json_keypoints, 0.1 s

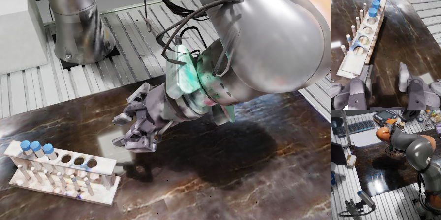R 497 -22 129, -39 -61 -69, -90 39 17, 38. Camera 866 -88 607, -60 27 -75, 41 91 0
{"arm": {"points": [543.6, 51.6, 211.2, 523.1, -33.3, 123.9, 470.2, -10.4, 133.6]}}

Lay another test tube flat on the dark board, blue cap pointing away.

{"arm": {"points": [541.5, -35.3, 204.0, 510.4, -129.6, 130.7, 461.8, -97.7, 133.4]}}
